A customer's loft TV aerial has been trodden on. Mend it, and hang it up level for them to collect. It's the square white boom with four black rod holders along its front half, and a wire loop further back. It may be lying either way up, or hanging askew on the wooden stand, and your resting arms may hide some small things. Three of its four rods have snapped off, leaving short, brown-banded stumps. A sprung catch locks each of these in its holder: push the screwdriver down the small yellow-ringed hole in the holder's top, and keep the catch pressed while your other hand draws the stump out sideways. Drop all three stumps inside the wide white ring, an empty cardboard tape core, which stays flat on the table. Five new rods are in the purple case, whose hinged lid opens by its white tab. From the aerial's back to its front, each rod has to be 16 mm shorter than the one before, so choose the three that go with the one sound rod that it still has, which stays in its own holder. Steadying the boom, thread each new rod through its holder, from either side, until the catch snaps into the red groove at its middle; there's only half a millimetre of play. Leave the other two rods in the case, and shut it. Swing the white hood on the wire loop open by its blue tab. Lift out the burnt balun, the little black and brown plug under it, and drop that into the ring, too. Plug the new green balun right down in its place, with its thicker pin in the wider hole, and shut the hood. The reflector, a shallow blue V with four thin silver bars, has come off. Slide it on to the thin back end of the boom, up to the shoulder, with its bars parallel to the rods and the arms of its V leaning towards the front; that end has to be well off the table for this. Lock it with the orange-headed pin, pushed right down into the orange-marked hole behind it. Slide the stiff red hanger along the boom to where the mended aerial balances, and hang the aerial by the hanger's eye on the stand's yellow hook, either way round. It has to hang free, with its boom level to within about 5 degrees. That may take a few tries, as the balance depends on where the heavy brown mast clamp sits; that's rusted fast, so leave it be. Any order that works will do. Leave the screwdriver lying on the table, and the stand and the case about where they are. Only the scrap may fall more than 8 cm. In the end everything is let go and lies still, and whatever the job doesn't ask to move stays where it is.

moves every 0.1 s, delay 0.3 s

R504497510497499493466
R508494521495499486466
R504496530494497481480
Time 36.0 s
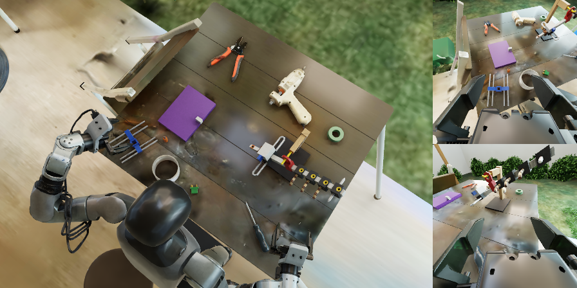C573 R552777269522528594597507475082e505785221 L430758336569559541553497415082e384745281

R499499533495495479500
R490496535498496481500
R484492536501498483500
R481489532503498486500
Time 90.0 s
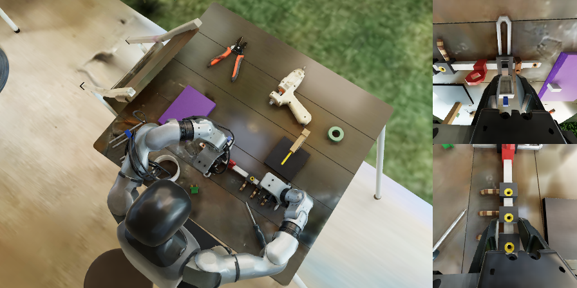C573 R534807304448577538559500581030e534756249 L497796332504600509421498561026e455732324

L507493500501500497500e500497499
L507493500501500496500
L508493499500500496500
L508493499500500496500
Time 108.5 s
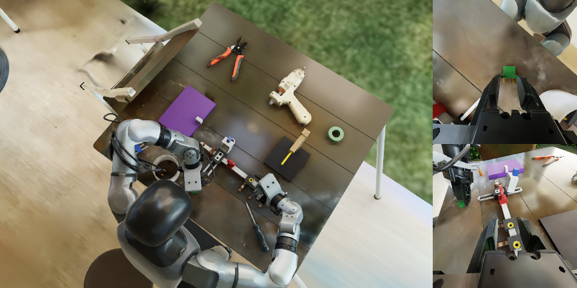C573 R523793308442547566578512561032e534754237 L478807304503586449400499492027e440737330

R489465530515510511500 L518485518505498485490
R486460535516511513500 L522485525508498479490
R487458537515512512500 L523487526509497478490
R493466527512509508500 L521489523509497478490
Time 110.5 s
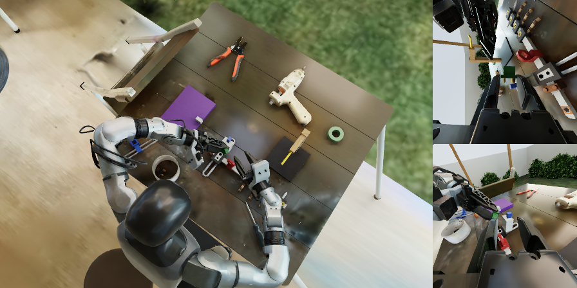C573 R514780325453516587587523543032e533760240 L503783332590542487457590490027e425739329

R503482505506501499500 L510487508503498491490
R503482505506501499500 L509488507503498492490
R503482505506501499500 L508488507503498492490
R502486505505500500500 L508488507503499493490
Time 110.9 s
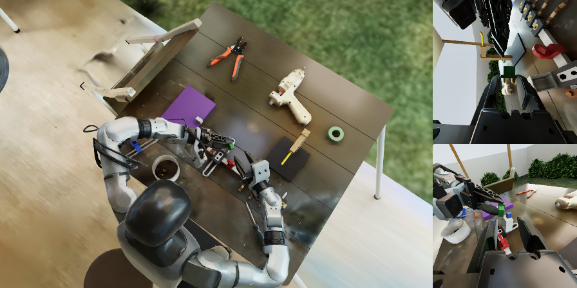C573 R514780325453516587587523543032e533760240 L507780334595530490469595492027e426741330

R501491503504500500500 L507490506503499494490
R501496502 L506490505502499495490
R499497501 L504492503501499496490
L503493504502499497490
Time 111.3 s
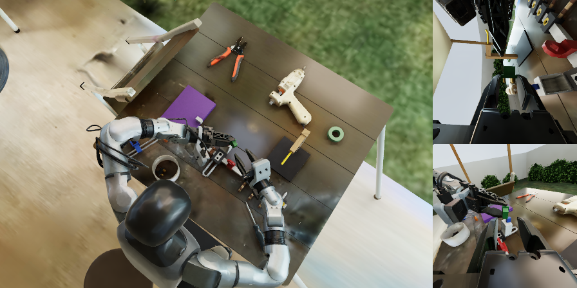C573 R515776326453513587588521544032e533760240 L510778335597524492476597493027e428742330

L502493503
L502493503
L502494503
L502493503
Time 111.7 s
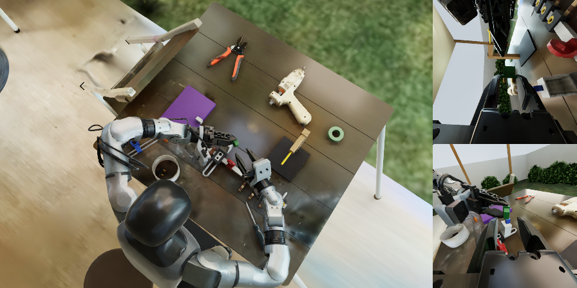C573 R515776326454512588588520544032e533760240 L511778336597521492478597493027e429742330

L502494502
L501494502
L501494502
L501494502
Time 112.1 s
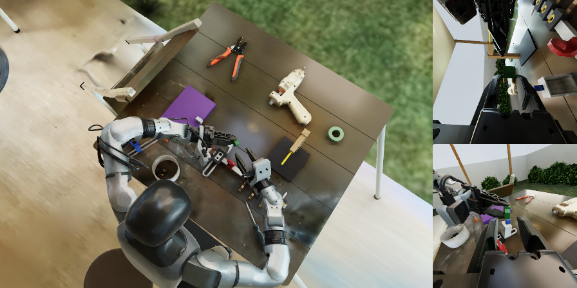C573 R515776327453512588588520544032e533760240 L511777336597521492478597494027e429742330

L501494502
L501494502
L501494502
L501494502e500499500
L501494502e500499500
L501494502e500499500
L501494502e500499500
L501494502
L501494502
L501494502
L501496501
L501497501
L501498500
L501498501
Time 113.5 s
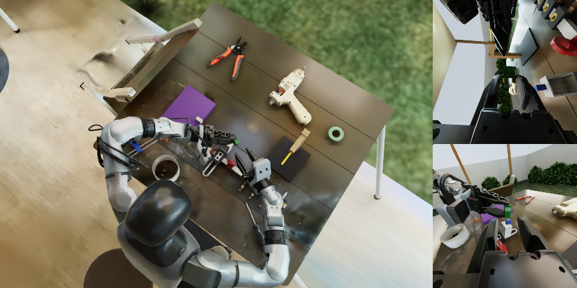C573 R515775327453512588588520544032e533760240 L511777336598520493479598494027e429742330

L501498501
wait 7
R498502506501501501500
R496504511502502501500
R498504509
R498504508
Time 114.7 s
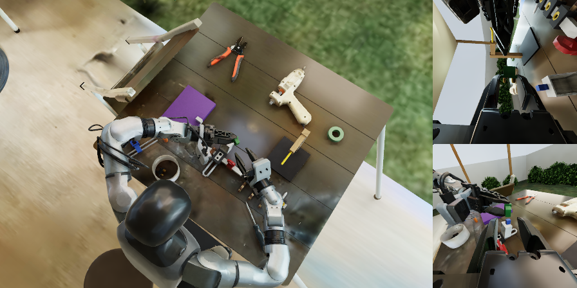C573 R515775327453511588587520544032e533760240 L511776337598520493480598495027e429742330

R497503509501500500500
R497503509
R499503506
R498502505
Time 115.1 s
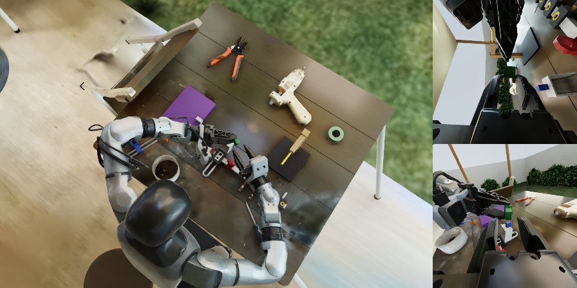C573 R513776330455509589588521543032e532762243 L511776337598520493480598495027e429742330

R497501506
R497501507
R497502507
R498503505
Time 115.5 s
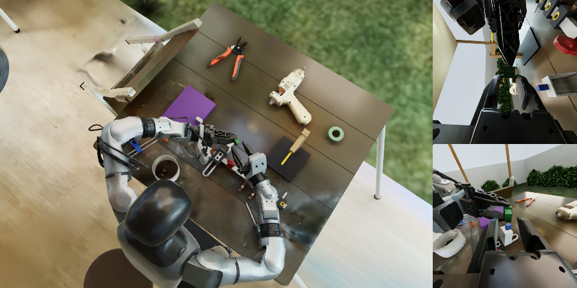C573 R512777332454508589588521543032e531764245 L511776337598520493480598495027e429742330

R499503502
R500502501
hold
R500501500499500499468
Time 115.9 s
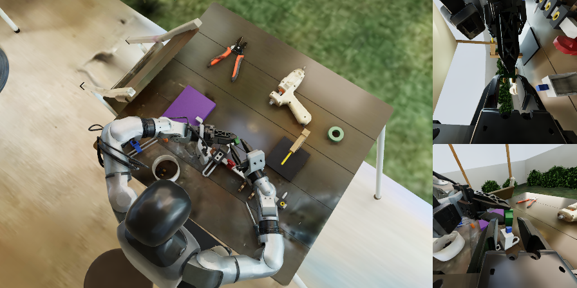C573 R511777334454507589588521543032e531764247 L511776337598520493480598495027e429742330

R499501500499500499468
R499501500500500499483
R499501500500500499490
R499501500500500499490
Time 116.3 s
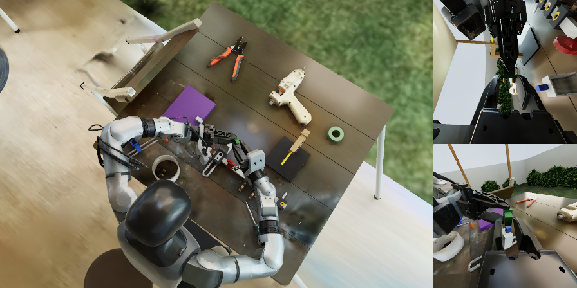C573 R511777334455508589588521543014e531764247 L511776337598520493480598495027e429742330

R499501500499500499490
hold
hold
hold
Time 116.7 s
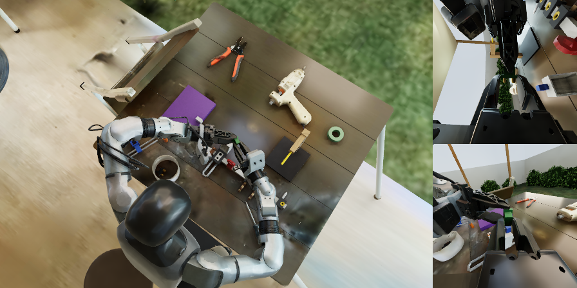C573 R511777334455508589588520543011e531764247 L511776337598520493480598495027e429742330

hold
L500500499500500500524
L500500499499500500524
L500500500500500500519
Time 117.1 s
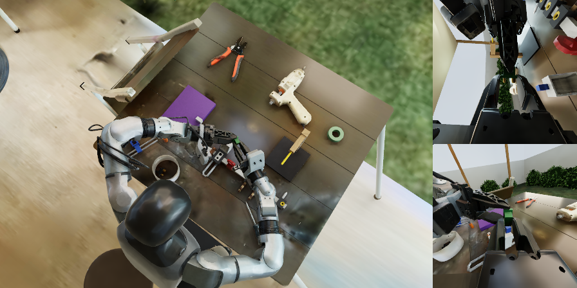C573 R511777335455508589588520543011e531764247 L511776337598520493480598495027e429742330

R501498500
hold
hold
hold
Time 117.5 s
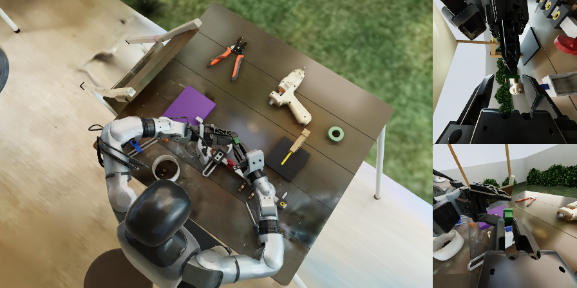C573 R511778334455509589588520543012e531764247 L511776337598520493480598495050e428742330

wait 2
L491499500
L481497501
R504498492 L478497503502501504490
R508498484501499499490 L480500504505503509490
R505499485501495495490 L484503507508504514495
R499499491501490491490 L485506510510504517500
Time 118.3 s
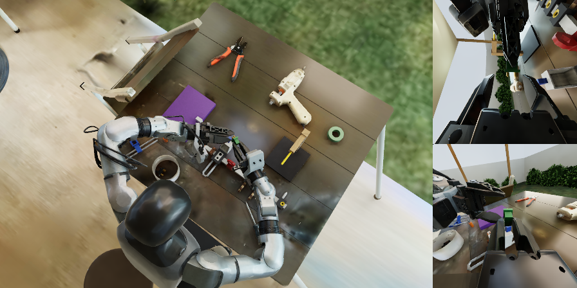C573 R511778334455509589588520542012e531764247 L507774338598519495480598495048e426741330

R496501497500487486490 L485506515511503519500
R497505498499487483490 L484506516511503520500
R497508499498487483490 L484506516511503520500
R497509498498486483490 L483506516512503519500
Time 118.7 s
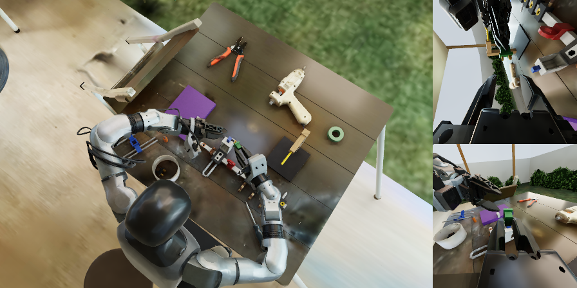C573 R512776330449511585586512550012e532761245 L502773340594534492466594507041e422737328

R497508499498486483490 L484506516512503519500
R495508499498486483490 L484506516512503519500
R495508499499486482490 L484505517511503520500
R496509499499486482490 L483504517511503520500
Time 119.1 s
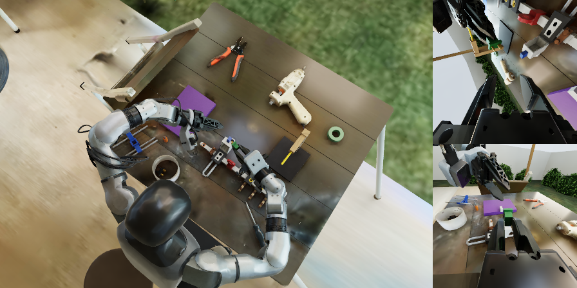C573 R511776330437525574575492566012e533757250 L497773346582557496445580525041e424733327

R496509499499486483490 L483504518512502519500
R496508499499486483490 L482504518512502519500
R497508499499486483490 L482504519512502519500
R497508499499486482490 L482503519512502519500
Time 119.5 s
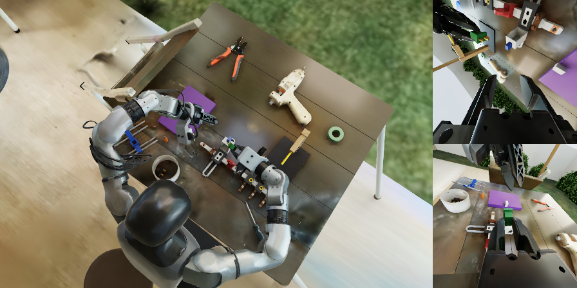C573 R509777330432538563560479577012e533754254 L493773351569572501433564537041e427730327

R497509499499487482490 L482503519512502519500
R497510499499487482490 L482502519512502520500
R497510499499486483490 L481502520513502520500
R497509500499486482490 L480501520513502519500
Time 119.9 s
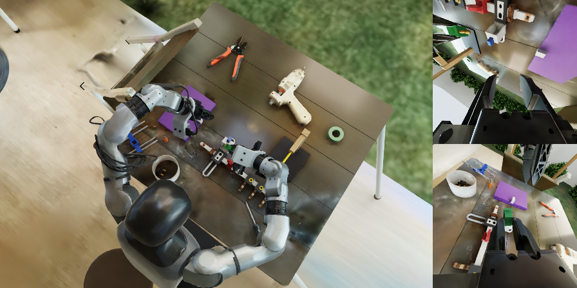C573 R507778330432553551539468586012e531751260 L489774356553584510424542549041e432728327

R498510500499486482490 L480501520513502519500
R498510499499486482490 L480501521513501519500
R498511499499486482490 L485501516509500513500
R499511499499487482490 L489500510505499507500
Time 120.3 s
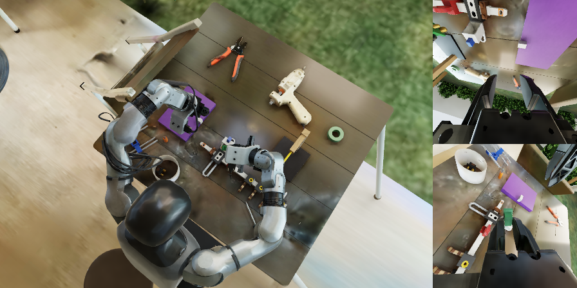C573 R505780330437567538515462591012e529748265 L485774361535592521420517558041e438726326

R498511500499487482490 L493500506502498503500
R499511500499487482490 L495500504
R499511500499486482490 L495500504
R499511500499486482490 L495500504
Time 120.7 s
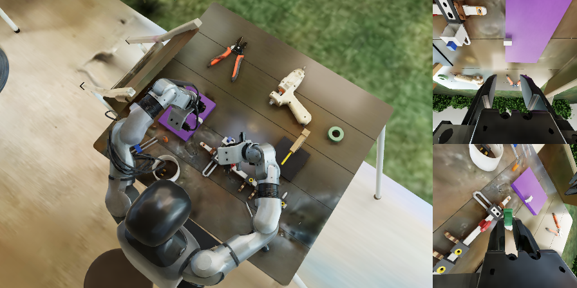C573 R503782330447580528489461591012e526746270 L482774364524593528420502560041e441725326

R499512499499486482490 L496500503
R500512499499487481490 L496500503
R500512500500487481490 L496500503
R500512500500486481490 L497501503
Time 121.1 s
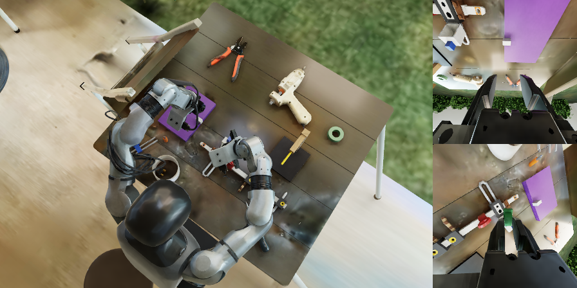C573 R502785330461590519465466587011e522744275 L482774365523593529420501560041e441725326

R499513500500486482490 L497501503
R499512501500486482490e485491510 L496500503
R500511501500488483490e486490509 L496500503
R501512500499490484490 L496501503
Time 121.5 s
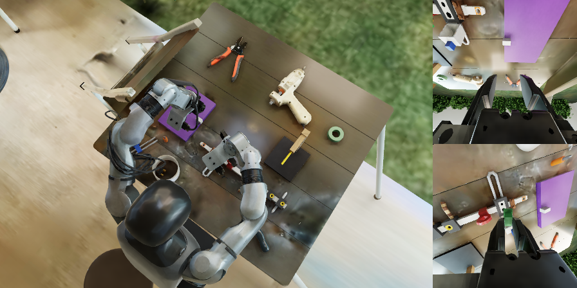C573 R500789330479597514443476578011e518742278 L482774365523593529420501560041e441725326

R502511499499492487490 L497501503
R502509501500492487490 L497500503
R502508501500491487490 L496500504
R501507501500493489490 L496500504
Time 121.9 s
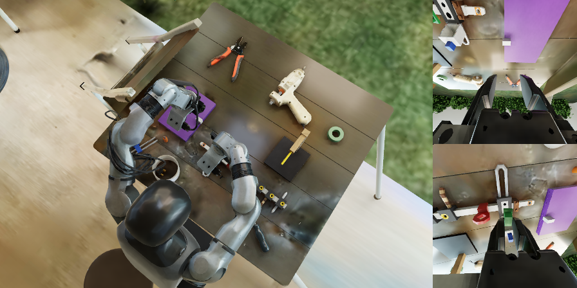C573 R499792330495599512427489568011e514739281 L482774364523593529420501560041e441725326

R502505501500496493490 L496501503
R503503501500498495490 L495501504
R503502502500500497490 L496501503
R503501502 L497500503
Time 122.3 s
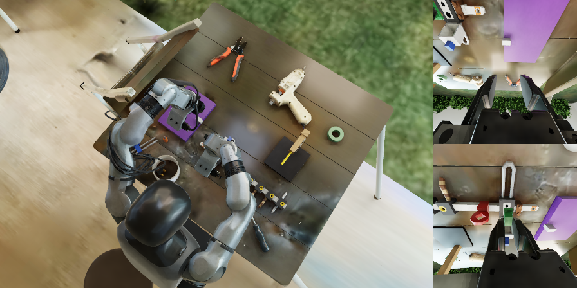C573 R498794330507599511419499559011e511739283 L482774365523593529420501560041e441725326

R504501502 L497500503
R504501501 L497500503
R504501501 L496500504
R503501501 L496500504
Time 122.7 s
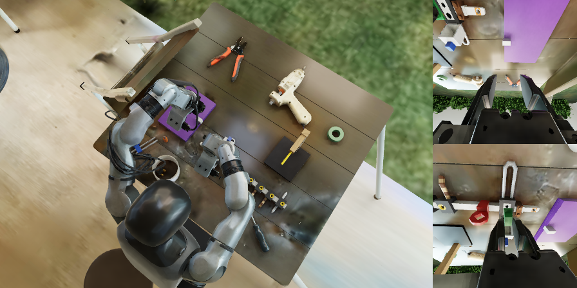C573 R498794330508599511418500558011e510739283 L482774364523593529420501560041e441725326

R504501501 L496500504
R504501501 L496501504
R504501502 L496501504
R504501502 L496500504
R504500502 L496500504
R504501501 L495501504
R504501501 L495501503
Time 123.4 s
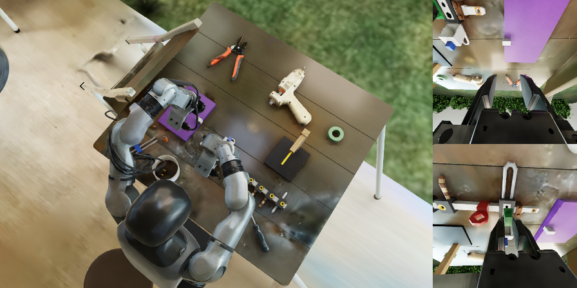C573 R498794330508599511418500558011e510739283 L482774365523593529420501560041e441725326

R503501501 L496501503
R504501501 L496500504
R504501501 L496500504
R504501501 L496500504
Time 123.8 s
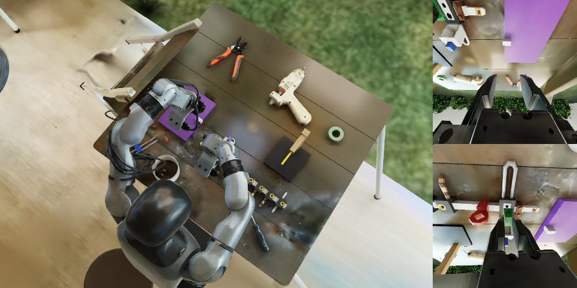C573 R498794330508599511418500558011e510739283 L482774364523593528420501560041e441725326

R504503501500503499490 L496500504
R503506502500504499490 L496500504
R503509502499506500490 L496500504
R503510502498507500490 L496500504
R504507501499505500490 L496501504
R504504501500504500490 L496501504
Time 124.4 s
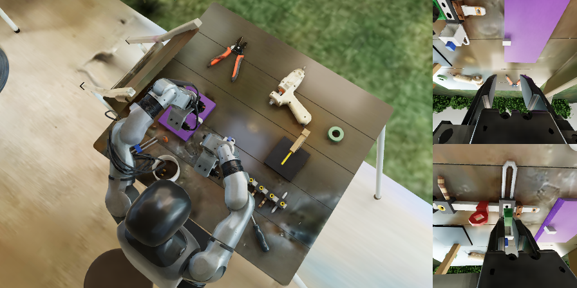C573 R498795330509599511419500559011e510739283 L482774364523593529420501560041e441725326

R504503500 L495500504
R504503500 L495500504
R505502500 L495501504
R505502500 L496501504
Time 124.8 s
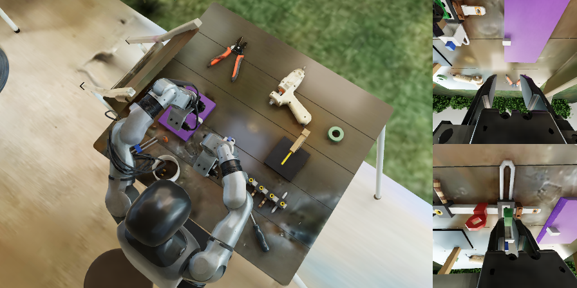C573 R497797330508599510421500562011e509741284 L482774365523593529420501560041e441725326

R504502500 L496501504
R504502500 L496500504
R504502501 L495501504
R505502501 L495501504
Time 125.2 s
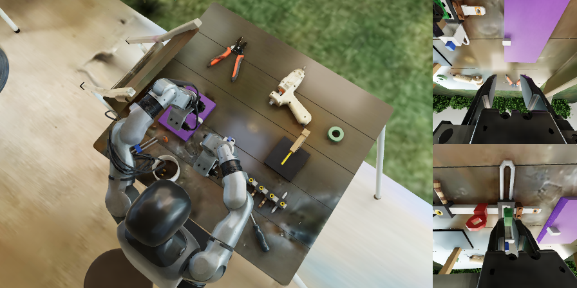C573 R498797330508599510421500562011e509741284 L482774365523593529420501560041e441725326

R505502500 L496501503
R503502500 L496501503
R503502500 L496501503
R503502500 L497500503
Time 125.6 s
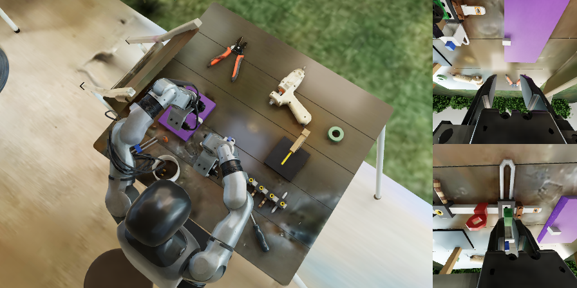C573 R498797330508599510422500562012e509741284 L482774365523593529420501560041e441725326

R503503500 L496500504
R503503500 L496500504
R504502501 L496500504
R504502501 L496500504
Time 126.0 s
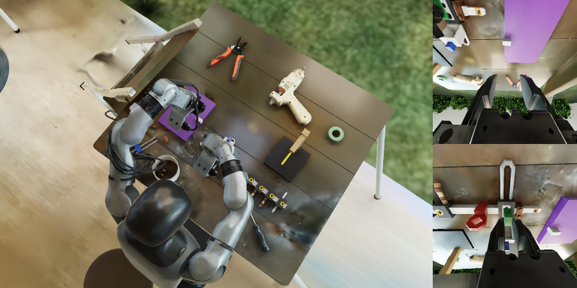C573 R498797330508599510422500562012e510741284 L482774364523593529420501560041e441725326

R504503501 L496500504
R504503500 L496501504
R504504500499501499490 L495501504
R505504500 L495501504
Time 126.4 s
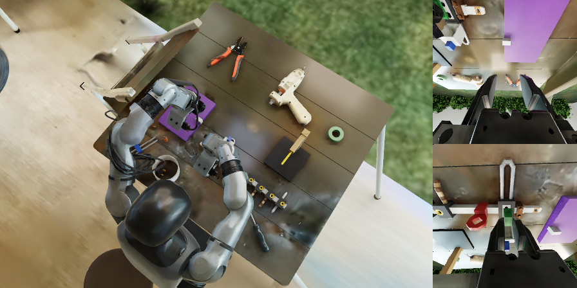C573 R498797330508599510422500563012e509741284 L482774365523593529420501560041e441725326

R506504500499502498490 L496501503
R505504500499502498490 L496501503
R505505501 L496501503
R505506502 L497500503
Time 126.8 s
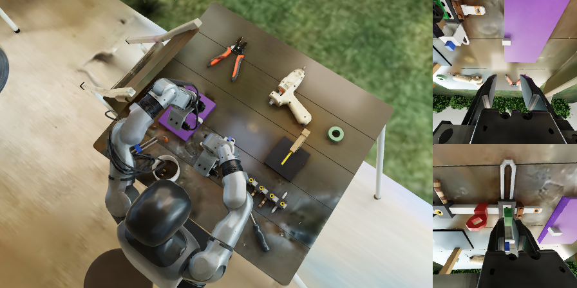C573 R498797330508599510422500562012e509741284 L482774365523593529420501560041e441725326

R506508502 L497500504
R505510501 L496500504
R505511500 L496500504
R504511500 L496501503
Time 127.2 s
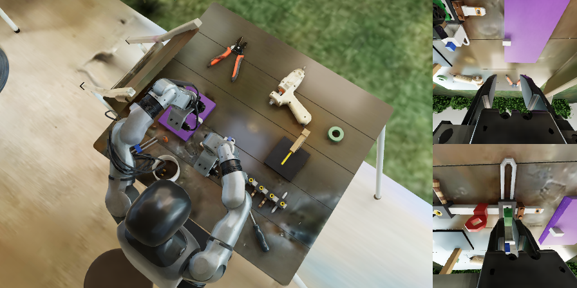C573 R498798331508599509422501563012e508742284 L482774364523593529420501560041e441725326

R504509500 L496501503
R504506501 L496501503
R504505500 L496501503
R504503500 L496501503
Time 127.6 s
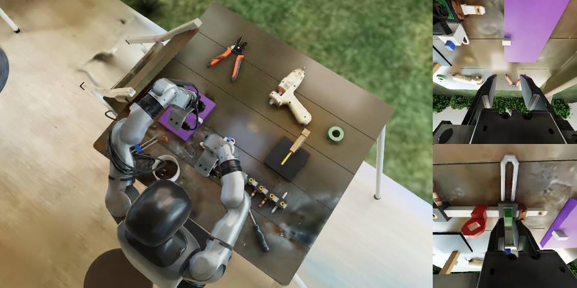C573 R499801331508599509422501562012e508743284 L482774365523593529420501560041e441725326

R503502499 L496500503
R503502499 L496500504
R504502499 L496500504
R504502500 L496500504
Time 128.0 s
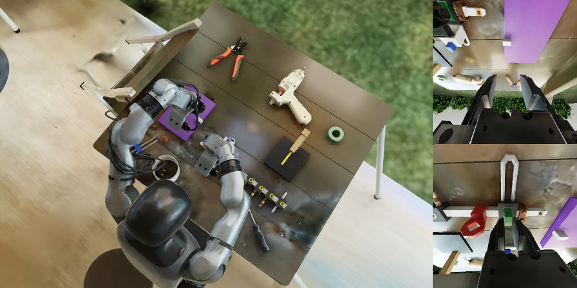C573 R499801331508599509422501563012e508743284 L482774364523593528420501560041e441725326

R504502500 L496500504
R504502500 L496500504
R504502500 L496500504
R504502500 L496500504
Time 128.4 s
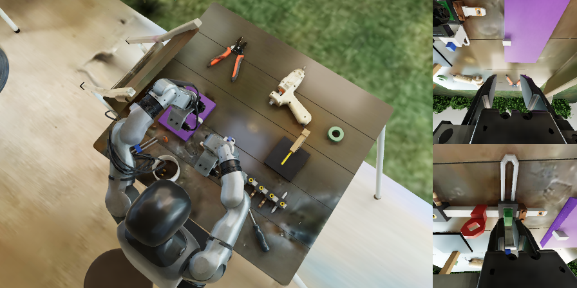C573 R499801331509599509422501563012e508743284 L482774364523593529420501560041e441725326

R504502500 L496500504
R504502500 L496501504
R504502500 L495501504
R503502500 L495501504
R503502500 L496501503
R503502499 L496501503
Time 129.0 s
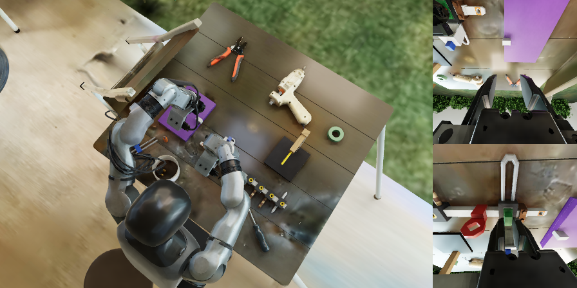C573 R499801331509599509422501563012e508743284 L482774365523593529420501560041e441725326

R502502499 L496501503
R502502499 L497501503
R502502499 L497500503
R502502499 L497500504
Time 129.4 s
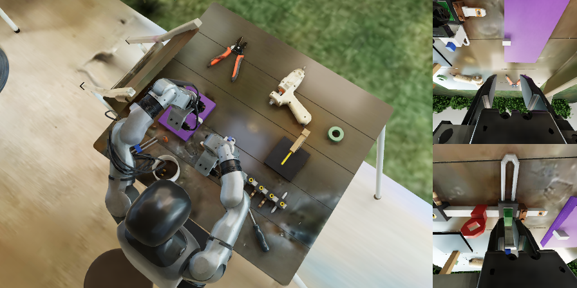C573 R499801331509599509422501563012e507743285 L482774365523593529420501560041e441725326

R502502499 L496500504
R502502499 L495501504
R502502499 L496501503
R502502499 L496501503
R502501499 L496501504
R502501499 L496501503
R501502499500501500514 L496501504
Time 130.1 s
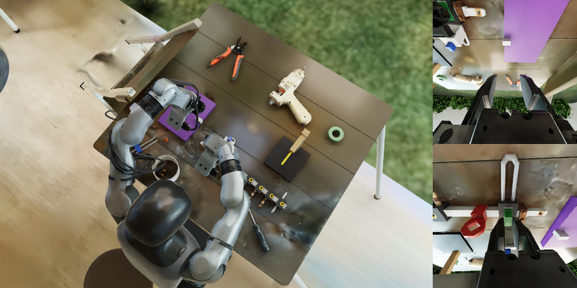C573 R499801331509599509422501563012e507743285 L482774365523593529420501560041e441725325

R502502499500501499513 L496501503
R501501499500500500510 L496500504
L496500504
R500498501 L497500504
R500498501 L496500504
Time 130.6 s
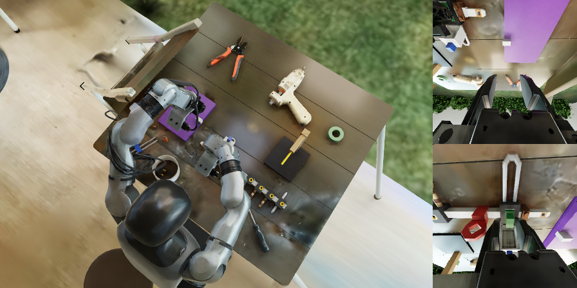C573 R499802331510599509423502564023e508743284 L482774364523593529420501560041e441725326

R500498501 L496500504
R499498501 L496501503
R500483501 L495501504
R500468501 L496501503
